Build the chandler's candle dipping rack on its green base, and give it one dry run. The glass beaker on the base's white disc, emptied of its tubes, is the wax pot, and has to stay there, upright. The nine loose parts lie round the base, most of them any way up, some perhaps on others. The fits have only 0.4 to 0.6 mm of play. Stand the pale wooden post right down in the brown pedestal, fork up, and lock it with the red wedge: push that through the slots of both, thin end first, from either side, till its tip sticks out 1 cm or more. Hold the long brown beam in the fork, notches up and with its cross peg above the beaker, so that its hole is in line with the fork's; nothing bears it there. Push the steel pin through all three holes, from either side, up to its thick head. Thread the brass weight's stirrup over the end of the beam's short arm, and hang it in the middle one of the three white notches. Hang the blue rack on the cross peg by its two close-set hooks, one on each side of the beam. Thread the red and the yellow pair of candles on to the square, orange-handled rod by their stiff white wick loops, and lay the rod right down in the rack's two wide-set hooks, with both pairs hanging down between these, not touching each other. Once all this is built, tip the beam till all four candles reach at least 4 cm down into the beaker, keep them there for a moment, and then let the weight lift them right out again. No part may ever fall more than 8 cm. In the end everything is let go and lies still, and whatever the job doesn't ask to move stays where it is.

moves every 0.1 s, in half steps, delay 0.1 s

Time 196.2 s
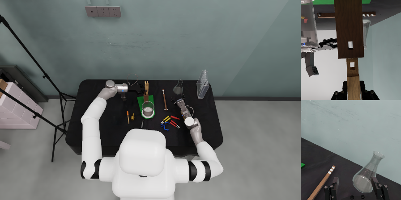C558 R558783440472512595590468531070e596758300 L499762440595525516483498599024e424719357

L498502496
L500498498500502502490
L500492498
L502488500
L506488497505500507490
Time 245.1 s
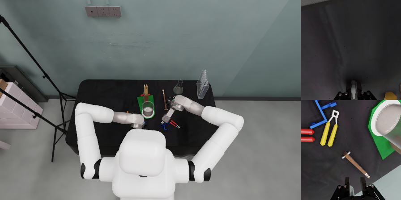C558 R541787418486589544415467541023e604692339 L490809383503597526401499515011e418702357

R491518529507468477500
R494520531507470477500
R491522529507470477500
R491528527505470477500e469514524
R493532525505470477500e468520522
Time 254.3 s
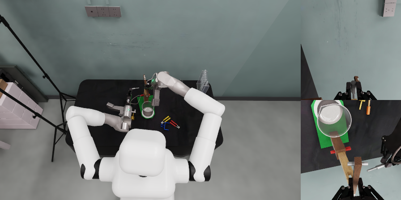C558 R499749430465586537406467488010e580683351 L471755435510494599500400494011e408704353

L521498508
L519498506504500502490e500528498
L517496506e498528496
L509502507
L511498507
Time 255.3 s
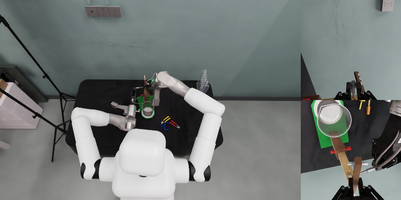C558 R499749430465586537406467488010e580683351 L478755437510491599501400491011e411709355

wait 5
R500506500498500502492
R500510500
R500514498
R500516498
R500512498
R500508498
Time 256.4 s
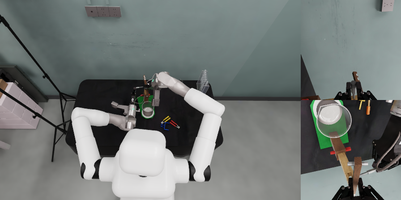C558 R499750430464586537407466488010e580684351 L478754437510491599501400491011e411709355

R500504498
R502504500
R504504500
R504504500
R500504498501500490492
R498506496502498480492
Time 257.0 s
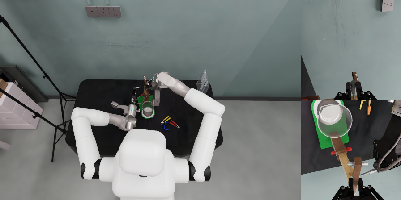C558 R500751430465586537406467488010e580684351 L478754437510491599501400491011e411709355

R496504497503496475492
R498502498503496477492
R496498500503498477492
R498500500505498477492
R498500500505496475492
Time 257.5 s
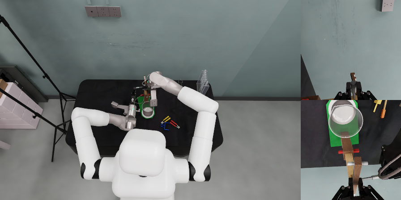C558 R500752430483591539402487486010e571680353 L478754437510491599501400491011e411709355

R500500500503496475492
R500502500502498486492
R500506500
R504504500
hold
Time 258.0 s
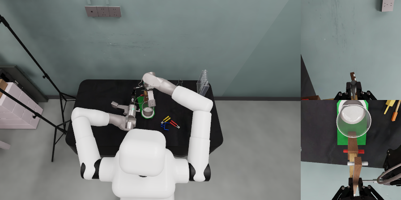C558 R500752430494591540401500484010e565679354 L478754437510491599501400491011e411709355

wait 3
R500504500
R498506500
R496508498
R496508498
R496508498
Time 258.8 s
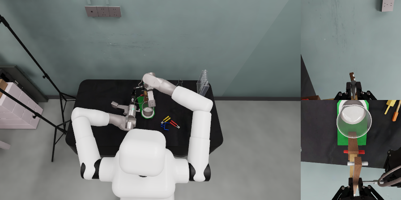C558 R500753430494591541401501484010e565679354 L478754437510491599501400491011e411709355

R498510498
R498510498
R498510496
R498510498
R498510498
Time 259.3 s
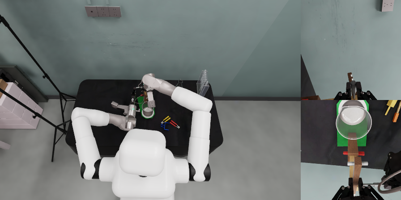C558 R500755429494591541401501484010e565680354 L478754437510491599501400491011e411709355

R500506498e506512503
Re506512503
R498504498
R498502498
hold
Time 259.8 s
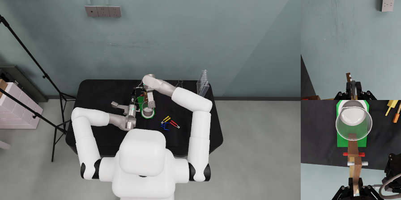C558 R500756429494591541401501484010e565681354 L478754437510491599501400491011e411709355

hold
R500500498 L500500498
R500500498 L502500498502502500490
L506500497
L508500499
L506500499
hold
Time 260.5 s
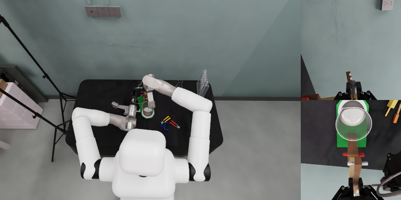C558 R500756429494591541401501484010e565681354 L479755437511491599501400491011e412710355

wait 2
R500502498 L502498502
hold
L504500502
L504500502
L506500501
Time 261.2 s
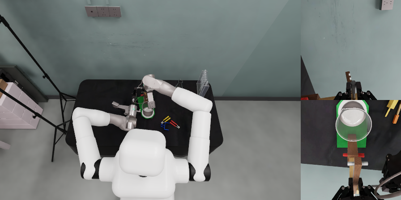C558 R499756429494591540401501484010e566681354 L480755437511490599501400490011e412710355

L508500503
L506500501
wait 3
L504500502
L506500501
L506500501
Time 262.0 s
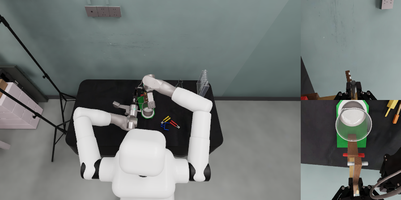C558 R500756429494591541401501484010e566681354 L481755437511490599501400490011e413710356

L506500501
L508500501
L512498503
L514498502
L500500500
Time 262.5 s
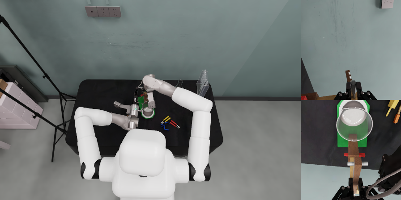C558 R500756429494591541401501484010e566681354 L482755438510490599502401490011e415711356

L500500500500500500490
hold
hold
hold
hold
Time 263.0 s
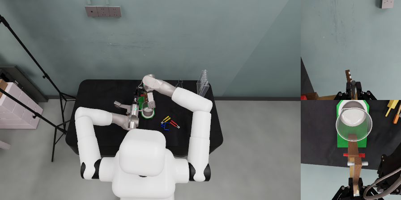C558 R500756429494591541401501484010e566681354 L483755438510490599502400490011e415711356

L504500502
L506500501
L510500501
L512500501
L500500500
L500500500
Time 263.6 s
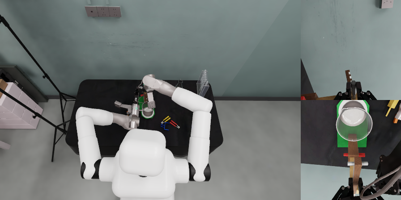C558 R500756429494591541401501484010e566681354 L484754439509490599502401490011e416711357

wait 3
L506500501
L510500501
L514500502
L500500500
L500500500
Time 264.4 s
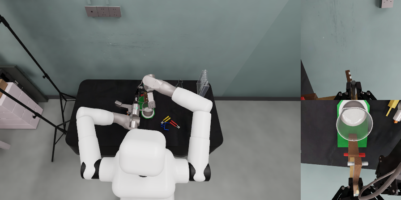C558 R500756429494591541401501484010e566681354 L484754439509490599502401490011e417711357

hold
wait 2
L506500499
L510500501
L516500502
L500500500
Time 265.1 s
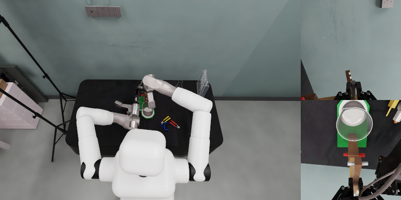C558 R500756429494591541401501484010e566681354 L484755440509490599502401490011e417711357

R496500498 L500500500
R496500498
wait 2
L508500501
L512500501
L516500502
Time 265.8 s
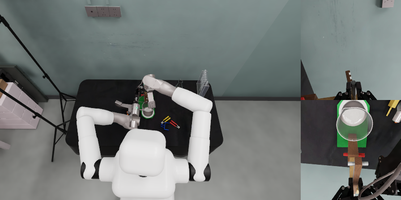C558 R500756429495591541401501485010e566681354 L484755440509490599502401490011e417711357

L500500500
R496500497 L500500500500500500490
R496500497
R496500497
R496500497
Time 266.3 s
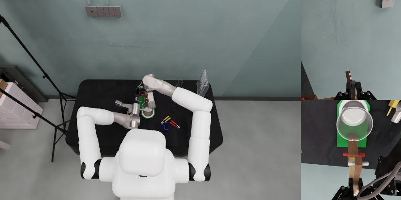C558 R500756429495591541401501485010e566681354 L484755440509490599502401490011e418711357

R496500497
R496500497 L506500501
R496500497 L510500501
R496500497 L516500502
R496500497 L500500500
R494500497 L500500500
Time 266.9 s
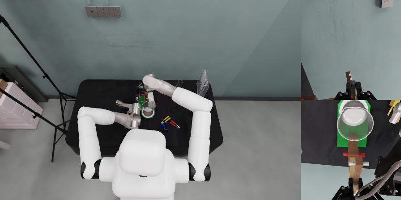C558 R501756430495591541401501485010e566681354 L485755441509490599503401490011e419711357

R494500497
R496500497
R496500497
R496500497 L506500501
R496500497 L510500501
R494500497 L516500502
R493500495 L500500500
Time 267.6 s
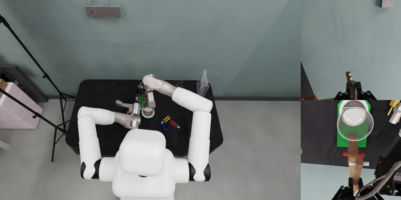C558 R501756430495591541401501485010e566681354 L485755441509490599503401490011e419711357

R491500495 L500500500
R491500495
R493500495 L502500500
R493500495 L500498498
R493500495 L500498498
R493500495 L496500497
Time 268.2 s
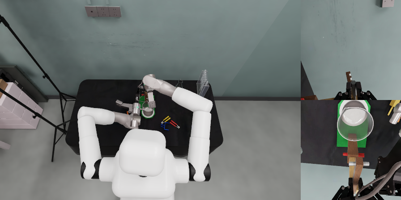C558 R501756430495591541401502485010e566681354 L485755441509490599503401490011e418711357

R493500495 L492500497
R494500497 L490500497
R496500497 L486500498
R498500498 L484500498
L482500500
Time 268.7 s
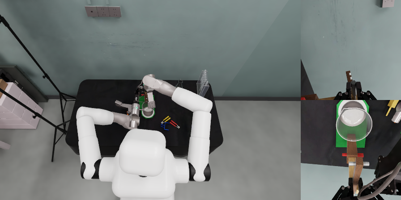C558 R500756429494591541401501484010e566681354 L484755440510490599502401490011e417711357

L480500500
L478500501
R504500502 L476500503
R506500501 L474500503
R506502503 L472500503
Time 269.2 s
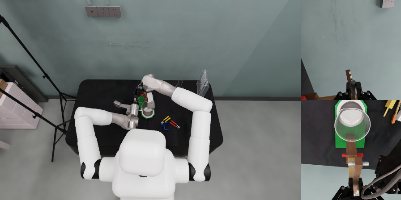C558 R499756429493591540401500483010e565681354 L483755439511490599501400490011e415710356

R508502503 L470500504500494502490
R511500505 L468500506500494504490
R513500505 L468500506500494504490
R513502506 L474500503500486502490
R515502506 L478500499500478500490
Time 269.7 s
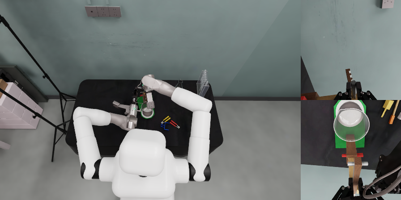C558 R497756428492591540402499483010e565681355 L481755438511491599501400490011e413710356

R519502508 L482502502500484500490
R521500510 L484502502500484498490
R521500510 L486502498498480498490e501560488
R522500511 L486502500498486500490e497548488
R522500511 L484506502500492498490
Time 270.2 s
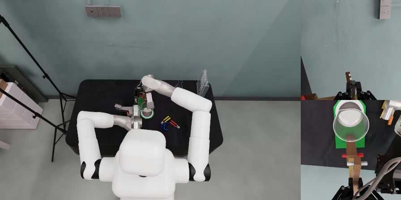C558 R497756427492591540402499482010e565681355 L480754436497491600502400491010e415719355

R522500511 L484504504
R522500511 L487502506
R513498508 L492500503
R513500508 L494502503
R511500507 L494502501
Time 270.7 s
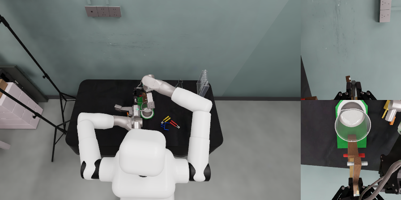C558 R498756428493591540402500483010e565681354 L479754437495491599502400491010e415722354

R509500507 L498500500
R509500507
R509500507
R509500505
R502498504496500500492 L496500498496500500490
R498498500492500501492 L491500495492500499490
R496496500488500499492 L493498495488500497490
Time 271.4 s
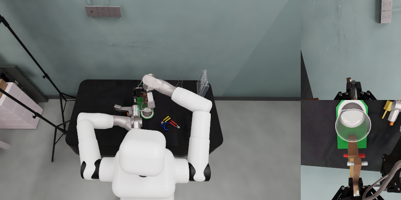C558 R498756428492592538402499483010e564682355 L477755437494493600502400493010e414721354

R498494500485498496492 L498496496483500496490
R499492506485498496492 L500492498483498496490
R499492506486498498492 L500492498484498498490
R497494506488500499492 L504490498486500498490
R497494504488500497492 L505492495486500498490
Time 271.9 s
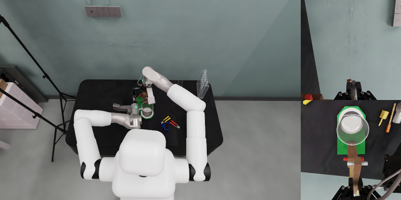C558 R498754428494597524402498481010e557683355 L476755436492509599499400509010e412714355

R498496502494500499492 L504494498494500499490
R498500504 L504494500
hold
hold
hold
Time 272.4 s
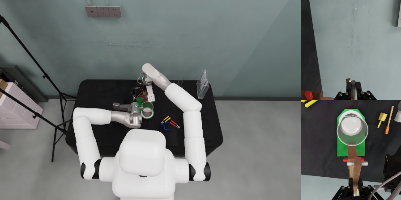C558 R498754428494598520402498481010e553684356 L476754435492513599498401513010e412710355

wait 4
L504500502
L506502501
L504502503
L504502503e513480506
Le511478507
L500494504
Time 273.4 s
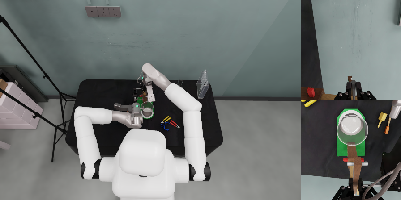C558 R498754428494598520402498481010e553684356 L478755435492514599498401514010e414708356

L497498504
L496498502
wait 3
L498500502
L498500504
hold
Le504486502
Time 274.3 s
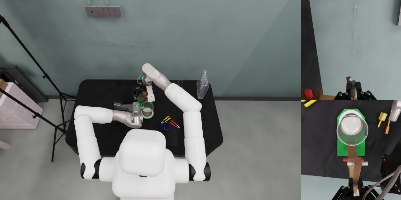C558 R498754428494598520402498481010e552684356 L478755436492513599498401513010e415707356

Le504486502
L502498500
L502500500
hold
R500498500 L504500502
L506500501
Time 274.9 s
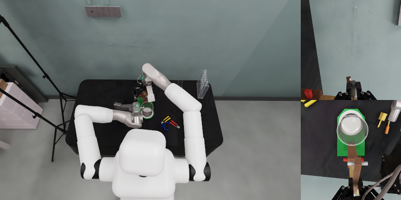C558 R498754428494598520402498481010e552684356 L478755436492513599498401513010e416705357

L506500501e517474506
Le515474504
Re494492497
Re494492497
hold
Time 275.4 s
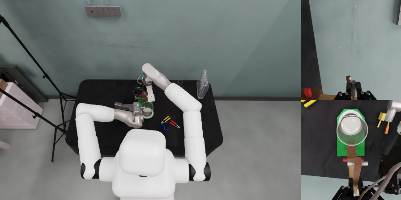C558 R498754428494598520402498481010e552683356 L479755436492513599498401513010e418703358

hold
hold
L502502500498500500505
L506502499
L508500501
L508502501e523476505
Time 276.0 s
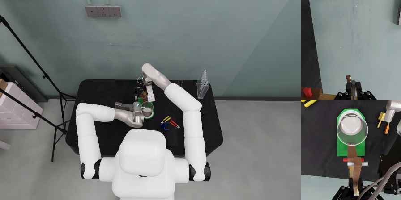C558 R498754428494598520402498481010e552683355 L479755436492513599498401513010e419702358

L506500501e519474504
L504498500
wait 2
L506500499
L510500501
L514500500
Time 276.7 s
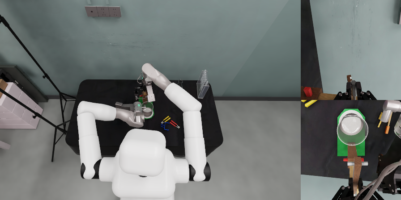C558 R498754428494598520402498481010e552683355 L480755437492514599499401514010e422699359

L514500500e527474505
L512500503e531468504
L512496503
L508498501
L506500499
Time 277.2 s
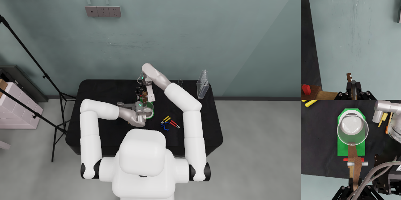C558 R498754428495598521402499481010e552683355 L482755437491514599499401514009e426696359

L506500499
L506500497
L506500497
L506500497
L506500497
L506500497
L504500498500502500514
L502500498500502500508
hold
Le506490499
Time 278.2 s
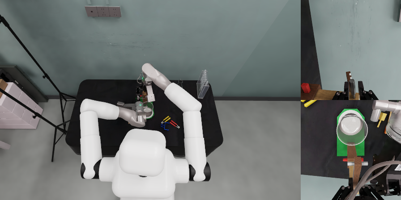C558 R498754428494598520402498481010e552683355 L483755437492513599499401513019e427696359

L490500497e502484498
L483498496
L479500496
L482500500
L486500504500514500500
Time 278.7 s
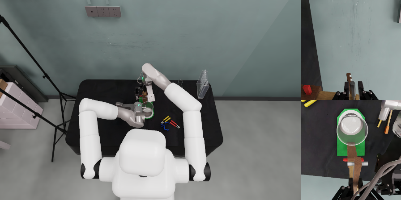C558 R498754428494598520402498481010e552683355 L481754436493514599499401514018e425693359

L487502506500530500500e451462482
L478502505498518502500
L478502505498514502482
L491500505500524500482e453490481
L482502504500512502490e460500487
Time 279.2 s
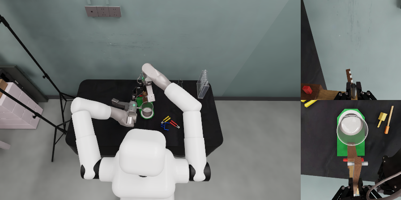C558 R498754428494598520402498481010e552683355 L481754437513513598502401513011e418687356

L482504500498500500490
L486504502498498500490
L486504504
L488504503
L488504501
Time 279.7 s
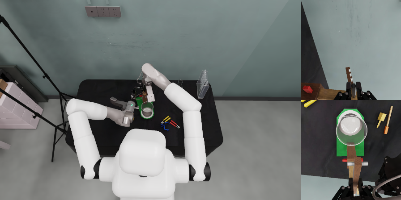C558 R497754428494598520402498481010e552683355 L480754437518513598502401513011e414687354

L488504501
L488504503
L488504503
L488504501
L488504501500496500514
L488504503500496500507
L490502503
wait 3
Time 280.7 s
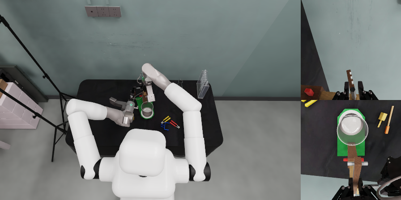C558 R498754428494598520402498481010e552683355 L478755438516513598502401513018e414688354

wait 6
L494502499
L490504499
L492504499
Le486514498
L502500498500502500482e486514498
L502504498498500500482
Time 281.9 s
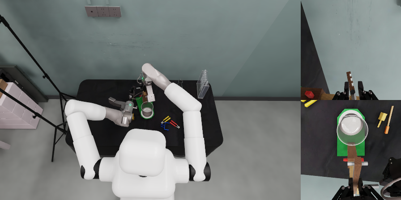C558 R498754428494598520402498481010e552683355 L477755438516513598502401513013e412688354

L504502498500500500492
L504502498
L504500500
hold
hold
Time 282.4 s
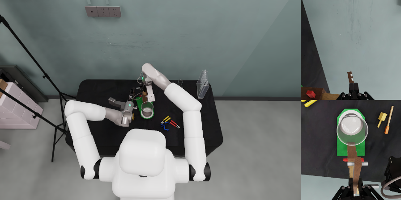C558 R498754428494598520402498481010e552683355 L477755438515513598502401513000e411689354

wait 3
L504500500
L506500501
L508500501
L506500503e488524497
L506500501e484526498
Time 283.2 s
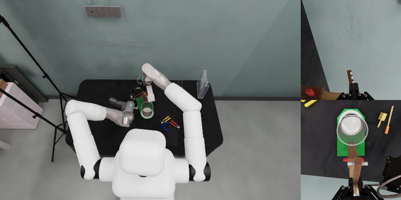C558 R498754428494598520402498481010e552683355 L479755438516513598503401513000e412690354

L500502502
L504500502
L506498501
L506498501
L504498500
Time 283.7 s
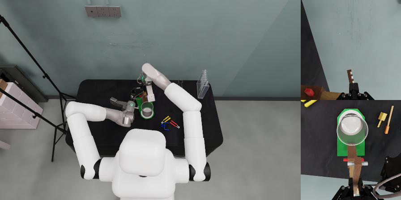C558 R498754428494598520402498481010e552683355 L479755438515513598503401513000e411693354

L504498500
L504498500
L504498500
L504498500
L504498500
L504498500
L504498498
L504496498
L503496496
L502496496
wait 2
